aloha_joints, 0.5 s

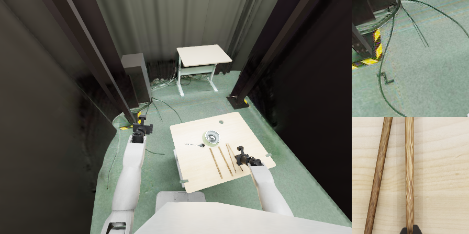R joints 11 -19 -10 68 7 -25 30, 425 -460 28, 48 10 -87, 23 -97 1, 5. L joints -7 8 1 -98 -1 39 0, 590 295 274, 79 10 -61, 0 -99 -15, 89. Torso joints -135. Base. Camera 159 59 999, 57 0 -82, 0 -100 1
[-0.118, 0.136, 0.019, -1.710, -0.019, 0.687, 0.000, 0.99, 0.197, -0.334, -0.172, 1.186, 0.120, -0.435, 0.519, 0.05, -0.135, 0.000, 0.000, 0.000]

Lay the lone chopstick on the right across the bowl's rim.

[-0.118, 0.136, 0.019, -1.710, -0.019, 0.687, 0.000, 0.99, 0.184, -0.297, -0.147, 1.312, 0.137, -0.577, 0.501, 0.00, -0.135, 0.000, 0.000, 0.000]
